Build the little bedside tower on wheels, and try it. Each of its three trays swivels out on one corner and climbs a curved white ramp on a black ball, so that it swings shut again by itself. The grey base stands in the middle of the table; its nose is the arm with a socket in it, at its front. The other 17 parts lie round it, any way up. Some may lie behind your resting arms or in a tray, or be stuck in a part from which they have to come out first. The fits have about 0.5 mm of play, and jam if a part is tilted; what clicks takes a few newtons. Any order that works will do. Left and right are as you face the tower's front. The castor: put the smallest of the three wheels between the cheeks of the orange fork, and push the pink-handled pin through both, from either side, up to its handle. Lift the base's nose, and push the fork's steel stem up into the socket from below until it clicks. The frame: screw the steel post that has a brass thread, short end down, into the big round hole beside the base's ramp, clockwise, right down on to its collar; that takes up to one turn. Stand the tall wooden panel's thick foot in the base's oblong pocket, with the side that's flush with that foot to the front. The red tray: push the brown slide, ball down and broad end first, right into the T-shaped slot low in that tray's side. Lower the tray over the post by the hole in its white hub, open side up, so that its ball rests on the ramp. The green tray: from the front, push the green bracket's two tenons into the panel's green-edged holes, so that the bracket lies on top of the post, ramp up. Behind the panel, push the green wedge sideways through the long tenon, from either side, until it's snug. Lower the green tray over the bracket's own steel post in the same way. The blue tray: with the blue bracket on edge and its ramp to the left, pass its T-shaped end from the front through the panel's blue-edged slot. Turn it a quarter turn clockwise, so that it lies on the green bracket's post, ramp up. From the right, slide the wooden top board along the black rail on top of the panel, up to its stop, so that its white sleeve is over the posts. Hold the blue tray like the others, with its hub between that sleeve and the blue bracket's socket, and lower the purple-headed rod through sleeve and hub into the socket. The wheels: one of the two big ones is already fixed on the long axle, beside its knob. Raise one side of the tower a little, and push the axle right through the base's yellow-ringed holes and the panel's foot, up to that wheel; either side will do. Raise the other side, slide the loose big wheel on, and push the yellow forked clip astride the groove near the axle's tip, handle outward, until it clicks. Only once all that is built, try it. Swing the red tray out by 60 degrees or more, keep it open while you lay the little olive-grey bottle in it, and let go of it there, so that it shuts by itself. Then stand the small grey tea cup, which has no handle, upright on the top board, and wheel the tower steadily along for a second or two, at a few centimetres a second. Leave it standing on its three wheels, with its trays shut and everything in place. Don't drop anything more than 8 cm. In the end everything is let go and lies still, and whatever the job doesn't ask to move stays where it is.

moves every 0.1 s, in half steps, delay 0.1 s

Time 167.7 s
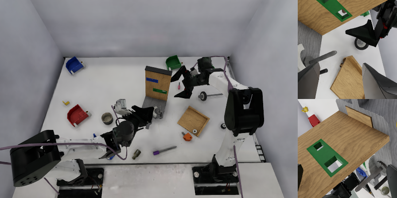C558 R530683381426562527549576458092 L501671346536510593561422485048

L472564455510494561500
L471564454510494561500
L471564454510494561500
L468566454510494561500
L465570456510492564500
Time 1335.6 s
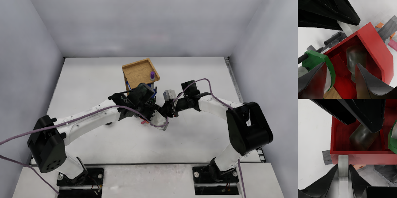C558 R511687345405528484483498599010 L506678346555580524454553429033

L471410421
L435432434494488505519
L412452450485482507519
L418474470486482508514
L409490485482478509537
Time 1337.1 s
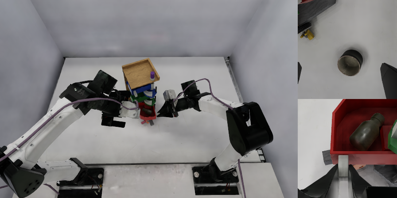C558 R511687345405528484483498599010 L470664336547586518485528405088

L441538506480480485500
L436538512485478481500
L442536513489480476500
L449530512494482477500
L447528517497480474500
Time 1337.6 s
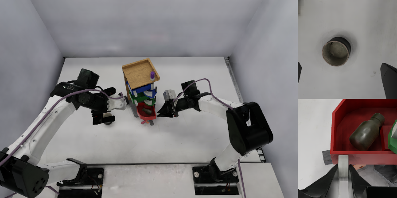C558 R511687345405528484483498599010 L457670341551584518506517402088

L446528515500480472500
L455522510500484474500
L448524508503482472500
L449524507506480469500
L459524499505484473500
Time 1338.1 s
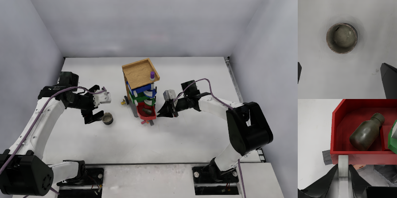C558 R511687345405528484483498599010 L445675345558577526526513404088

L464534500508486471500
L474542503508490465500
L478568502506492459500
L487576503506496459500
L505574503507504461500
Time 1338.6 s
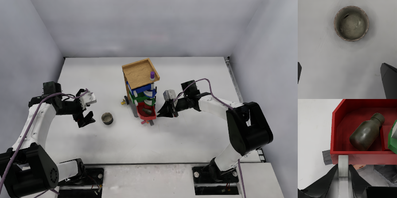C558 R511687345405528484483498599010 L435682346564568536542508409088

L511550501509506470500
L513534500512504473500
L515528493511502476500
L516532485509502475500
L516532482504502476500
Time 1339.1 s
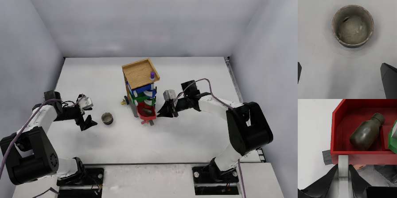C558 R511687345405528484483498599010 L434694347574556537543503410088

L513526484505502478500
L513520484505502481500
L514520482504500482500
L514518482504500482500
L515520480502500480500
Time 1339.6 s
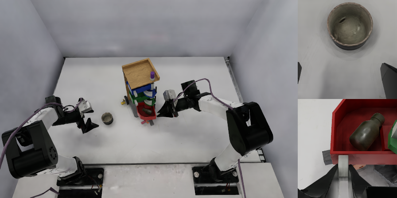C558 R511687345405528484483498599010 L435698347578550538543501410088

L512516483502500483500
L512510483502502486500
L512504483501502489500
L512502483500502490500
L512502483500500490500
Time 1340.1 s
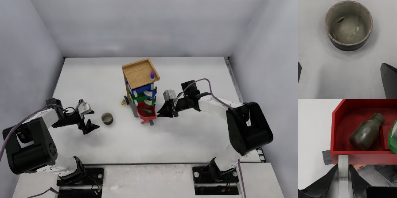C558 R511687345405528484483498599010 L435701347580547539543501410088

L512502483497500490500
L512502483497500490500
L512502480497500490500
L512502480497500490500
L512502480497500490500
L512502480497500490500
L512502480497500490500
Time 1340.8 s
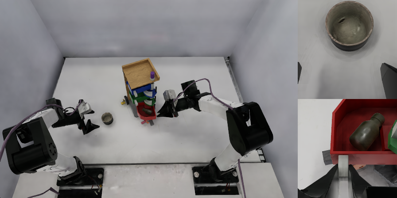C558 R511687345405528484483498599010 L435701347580546539543501410088

L512502483498500491500
L509500488498500494500
L505498493
L502496496
L502496496
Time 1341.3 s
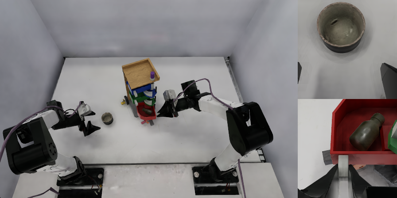C558 R511687345405528484483498599010 L436701345581544538543499410088

L502496496
L502498496
L500498497
L500498497
L500498497
L502498496
L502498496
L502498496
R500500500500500500526 L521504504
R500500500500500500526 L539512510500502500500
R501500502500500500522 L553522519498502501500
R503506500 L554526529
R504508502 L541522539
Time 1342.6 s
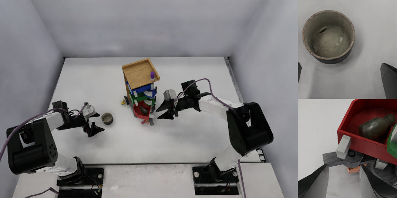C558 R511686345405526483482497598034 L443704344583543535541496409088

R504508502 L529522543504492505500
R512510503 L518520539502490506500
R524510504 L510520535501490507500
R532506505 L501514527501492507500
R539504507495504497500 L497510522502492509500
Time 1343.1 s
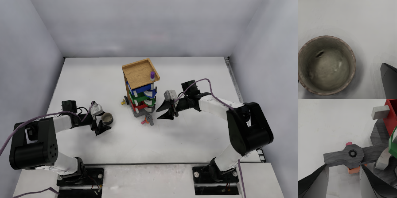C558 R511686345405525483481496598034 L449706348584541535540496409088

R532500508495504497500 L495510517500494510500
R528502503493502495500 L494510515502494509500
R524504501493500495500 L491508515502494509500
R524504501493502495500 L490508516502494509500
R525506503492502493500 L490506513502494509500
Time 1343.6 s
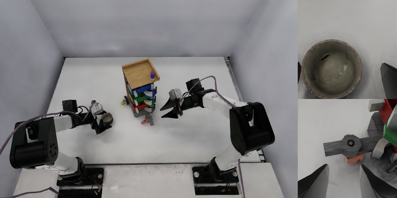C558 R516684346404525484482494598034 L449706349584541537541496409088

R524512499489502493500 L490506513503496508500
R518510501489502493500 L490506513503496508500
R513514500488502494500 L490506513503496508500
R509514498488500494500 L490506513502496509500
R506512501489500493500 L490506513502496509500
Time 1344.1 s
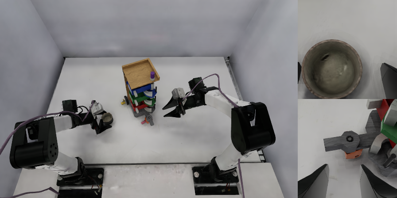C558 R518683346404525485482493598034 L449706349584541537541496409088

R504512502489502493500 L490506513503496508500
R506514501488502494500 L491506512502496506500
R506516501488502494500 L491506512502496506500
R506516501488502494500 L491506512502496506500
R506516501488502494500 L491506512502496506500
R506516501488502494500 L491506512501496507500
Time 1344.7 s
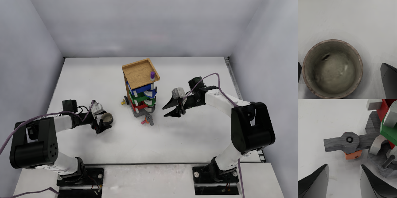C558 R518683346405525484482492598034 L449706349583541537542497409088

R506516501488502494500 L491506512501496507500
R506516501488502494500 L493504511502496506500
R506516501489502493500 L493504511502496506500
R506512501493502495500 L495502509501496504500
R506506501 L495504507
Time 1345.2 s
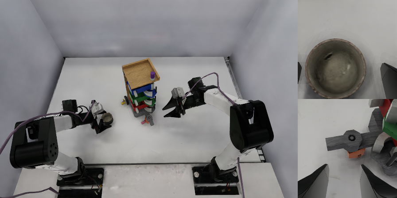C558 R518684346405526483482497598034 L449706350583542538542498409088

R504504502 L495504507
R504504502 L495504507
R502504503 L495504507
R502504503 L495504507
R502504503 L495504507
R502504503 L497504505
R502504503 L498502504
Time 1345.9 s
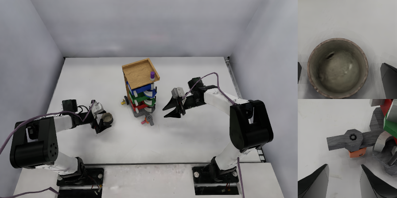C558 R519684346405526483482498598034 L449707350582542538543498410088

R502504503
R502504503
R502504503
R502504503 L500500500501502502476
R502504503 L500500500501502502476
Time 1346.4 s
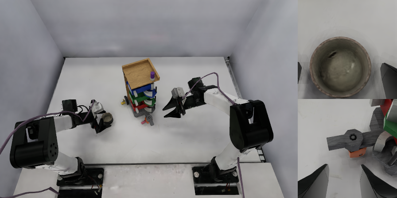C558 R519684346405526483482498598034 L448707351581543539544498410085

R502504503 L500500500501502502483
R502504503
R502504503
R502502503
R502502503
R501502502 L502500499500500500460
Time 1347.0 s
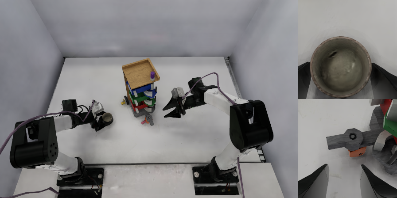C558 R519684346405526483482498598034 L448707351581543539544499410065

L503498500499500498460
L501498502500500500460
L501498502499500498460
L501498502499500498460
L505472509506502501490
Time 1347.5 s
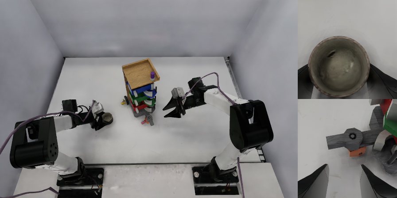C558 R519684346405526484482497598034 L448707351581543539544499410056

L508446519510506503490
L506424518510506503490
L505408516511504501490
L506408501506502498490
L507414489498500497490
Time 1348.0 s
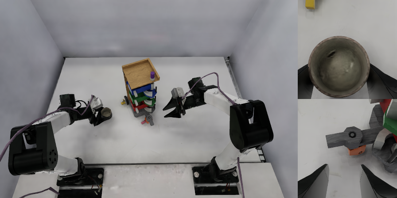C558 R519685346405527484482498598034 L448698354581543540543504410056

L507440487495500497490
L507462489495500497490
L506488485493500495490
L504500486492500496490
L501502489495498497490
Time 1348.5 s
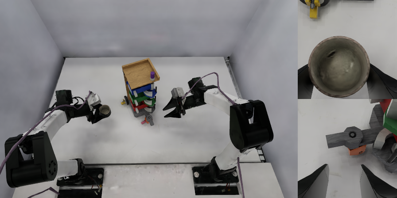C558 R519685346405527484483498598034 L448690353581543539543503410056

L501506489495498497490
L501510489495498497490
L501510489495498497490
L501510489495498497490
L503508490
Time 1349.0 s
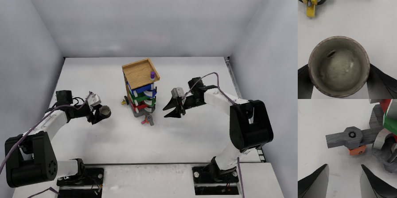C558 R519685346405527484483498598034 L448691352581544539543501409056

L501506492
L503506490
L501506492
L501506492
L501506492
L501506492
L501506492
L502504493
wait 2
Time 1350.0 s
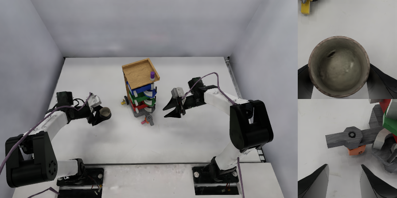C558 R519685346405527484483498598034 L448692351581544538543498410056

L500494503
L500494503
L500494503
L500494503
L500494503
L498494504
L498494504
R496506485498504484500 L500484510504500502490
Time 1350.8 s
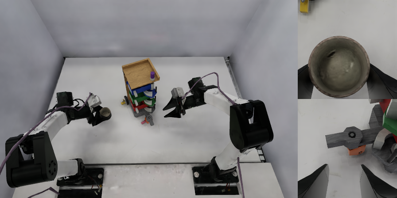C558 R519685346405527484483498598034 L448693350581544538543498410056

R491510469495508468500 L504472518
R492512461497518457507 L509448534508498507490
R491516453494524451507 L512424551509496511490
R502522473493524462505 L510430545509498511490
R507524489492530468500 L512426541506496511490
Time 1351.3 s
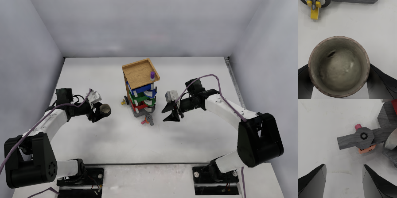C558 R517682340410542489486498599040 L449687355580545540544501410056

R509528495493534472500 L513430533502492509490
R507526489493538472500 L516420536501492512490
R503512490497540480500 L521406537506492511490
R502504499499542486500 L520400535507490509490
R502506503500544490500 L519404528506488508490
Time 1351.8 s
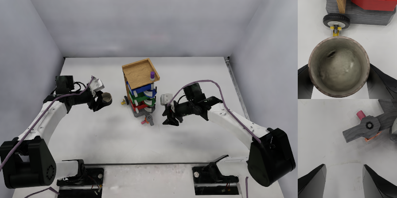C558 R517683337416554501501500600040 L451675362577546544546507412056

R499512506498546491500 L522402521505486506490
R498514507498546491500 L522398518507486505490
R497514510499546493500 L522398515507486505490
R497518515501548492500 L520396510508486504490
R497522515501548492500 L521394507510486503490
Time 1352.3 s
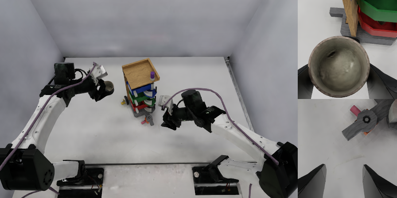C558 R516682335422559520525500597040 L456657367573546550551512415056

R495524517501548492500 L520396502508486501490
R494530518500550490500 L522392498510484500490
R493534521500552490500 L525392496509484498490
R495534522501550492500 L523404494508484497490
R496540521502554493500 L537410499503484495490
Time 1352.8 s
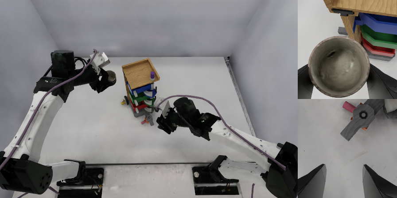C558 R513685333432564536546499589040 L462640367571543556556515418056

R494546518503558495500 L548416503499482493490
R495538517505552496500 L545432505499484493490
R496530518508552501500 L555454518494484492490
R499522521511554504500 L561476529487482493490
R498522517514552504500 L568480535484482492490
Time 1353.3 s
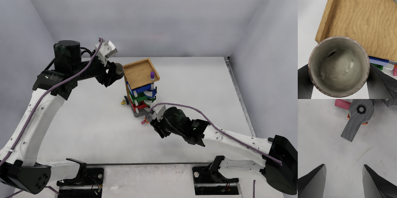C558 R511691332444566550565498576040 L472628366570540559560512421056

R498520514513546507500 L571480528487484493490
R502516516513542507500 L557480521491484492490
R505512516513538507500 L546478517495484494490
R504508518513534507500 L541476516498486494490
R504510515512530506500 L535476518501488494490
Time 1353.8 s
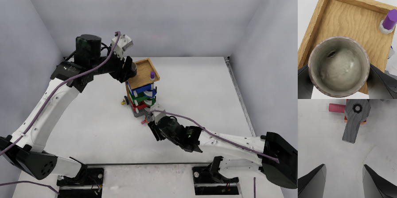C558 R509692331453562563579497562040 L484629368569544557564501423056

R507512515512526503500 L528478516501490494490
R507512512511522501500 L524478514502490496490
R508512514511518501500 L521472514505492496490
R508510507512524506500 L516472513506494498490
R505510503515530509500 L510474513507494499490
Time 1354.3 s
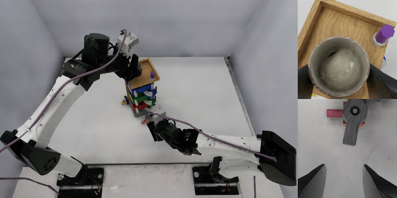C558 R508693331457558569584498555040 L489629369568545558566496425056

R503508498517536512500 L506476511507494499490
R507508505516532510500 L506478511507496499490
R513506513515528506500 L506478511509496498490
R516506518512522503500 L507478509509496498490
R515506516511516501500 L507478509509496498490
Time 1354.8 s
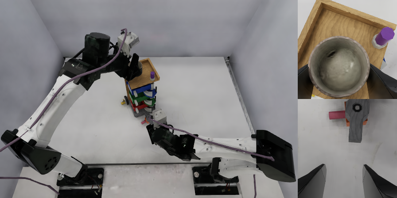C558 R507693329461553575589500546040 L489629370567545558567496426056

R513508513509512498500 L507478509509496498490
R513510510508510497500 L507476509509498498490
R513510510508510497500 L507478509509498498490
R512510509508510497500 L506478511509498498490
R512510509508510497500 L506476511509498498490
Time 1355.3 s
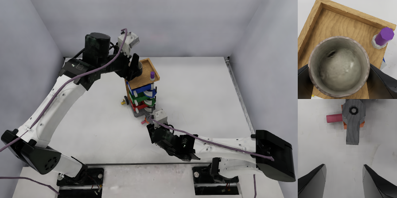C558 R507692330462551577590501544040 L489629369567546558567496426056

R512510509508510497500 L506478511509498498490
R512510509508510497500 L506476511509498498490
R512510509508508497500 L506478511509498498490
R510510510508508497500 L506478511509498498490
R512510509508508497500 L506478511509498498490
R512510509508508497500 L505492506506498501490
R512512509506508495500 L502506503503500500490
R512512509506508495500 L501508502
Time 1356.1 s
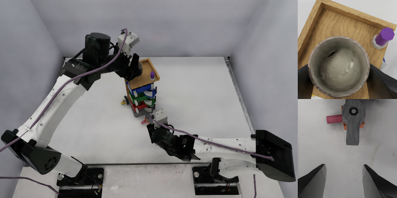C558 R507692330462551577590501543040 L489629369567546559567496426056

R512512509506508495500 L502512503
R512512509506508495500 L505512503
R512512509506508495500 L507506505507500499490
R512510509505508496500 L505504506509500498490
R509506505504506499500 L505504506512500499490
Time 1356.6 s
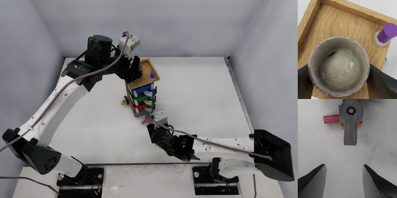C558 R508693331464551578591499542040 L489633370567547558567495426056

R504500505 L505502506512498499490
R502498503 L504496505513498497490
L504496502513498497490
L502500503512500499490
L502504503509500498490
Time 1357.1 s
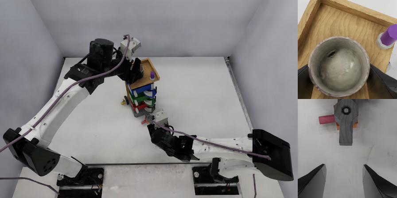C558 R508694331466550579591499540040 L490635371567545559568497426056

L502504503507500499490
hold
L500504500
L498502501501500502490
hold
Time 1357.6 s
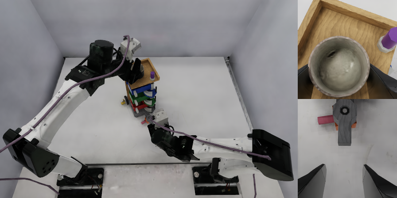C558 R509694331466550580592498540040 L490635371567543560568498426056

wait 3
L499502498501500502524
L499502498501500502524
L497502500500498500522
L497502500
hold
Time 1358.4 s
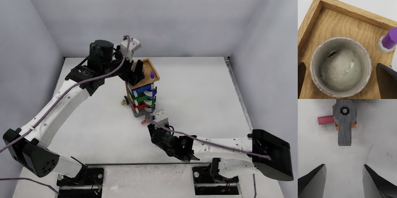C558 R509694331466549580592499540040 L490635371567543560568498426078

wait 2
L489482493503500500500
L482460486504500499500
L473442478
L468428469
L459414464
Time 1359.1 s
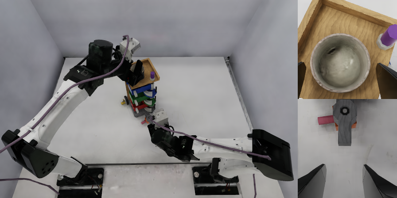C558 R509694331466549580592499540040 L489633370567543560568498427078

L451414457
L448424447502504499500
L449434438502508499500
L446458422503512495500
L446472413507516492500
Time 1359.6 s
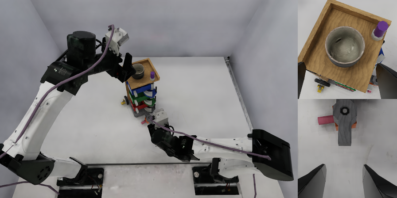C558 R509694331466549580592499540040 L481619364567539563569499428078

L461486424505516493500
L466488425507518492500
L473488430508520491500
L472498438505518493500
R497508510 L470488430508520491500
